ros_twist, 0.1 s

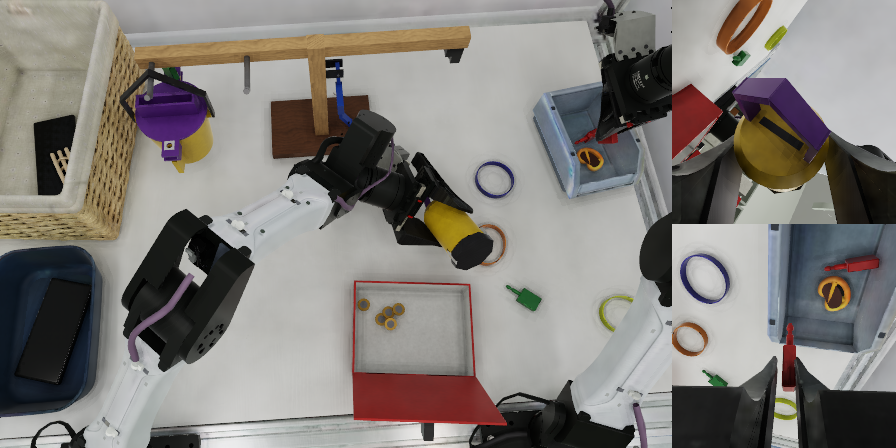R 423 -430 147, 23 13 -96, 24 -97 -8, 10. L 308 -186 98, -20 -89 -42, 53 -45 72, 58. Camera 68 -4 811, 33 -1 -94, -7 -100 -1

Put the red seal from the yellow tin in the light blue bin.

right_twist: {linear: {x: 0.002, y: -0.004, z: -0.002}, angular: {x: 0.00, y: 0.00, z: 0.00}}
right_gripper: {position: 0.000}
left_twist: {linear: {x: 0.002, y: -0.004, z: -0.004}, angular: {x: 0.00, y: 0.00, z: 0.00}}
left_gripper: {position: 0.016}
